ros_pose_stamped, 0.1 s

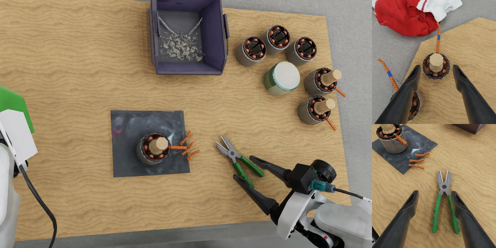R 213 -129 59, 66 57 -49, 65 -76 -2, 40. L 336 268 99, 75 25 -61, 32 -95 0, 40. Camera 161 202 712, 18 -33 -93, -10 -94 32
right_pose: {position: {x: 0.2135, y: -0.1295, z: 0.0595}, orientation: {x: -0.813, y: -0.292, z: -0.469, w: 0.182}}
right_gripper: {position: 0.0402}
left_pose: {position: {x: 0.3362, y: 0.2680, z: 0.0994}, orientation: {x: -0.887, y: -0.145, z: -0.434, w: 0.071}}
left_gripper: {position: 0.0401}

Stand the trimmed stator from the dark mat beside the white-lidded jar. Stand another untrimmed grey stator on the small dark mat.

right_pose: {position: {x: 0.2342, y: -0.0756, z: 0.0728}, orientation: {x: -0.806, y: -0.333, z: -0.443, w: 0.208}}
right_gripper: {position: 0.0411}
left_pose: {position: {x: 0.3361, y: 0.2681, z: 0.0992}, orientation: {x: -0.887, y: -0.145, z: -0.434, w: 0.071}}
left_gripper: {position: 0.0412}
